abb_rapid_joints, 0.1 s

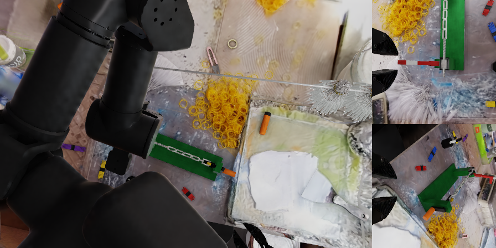R joints 29 -58 27 -91 -9 -28 31, 152 -194 110, 17 80 -58, 98 -21 0, 29. L joints -116 8 -161 -159 32 66 4, 216 214 238, 25 8 -97, -35 93 -1, 23. Camera 144 18 1229, 12 11 -99, 67 -74 0
T_ROB_R: MoveAbsJ [29.5,-58.2,27.2,-91.5,-9.1,-27.6,30.9], vmax, fine, tool0;
T_ROB_R: g_MoveTo 28.5;
T_ROB_L: MoveAbsJ [-116.0,8.3,-161.2,-159.0,32.1,65.5,4.5], vmax, fine, tool0;
T_ROB_L: g_MoveTo 23.5;

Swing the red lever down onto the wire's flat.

T_ROB_R: g_MoveTo 29.7;
T_ROB_L: MoveAbsJ [-115.9,8.3,-161.2,-159.2,32.1,65.6,4.4], vmax, fine, tool0;
T_ROB_L: g_MoveTo 24.4;
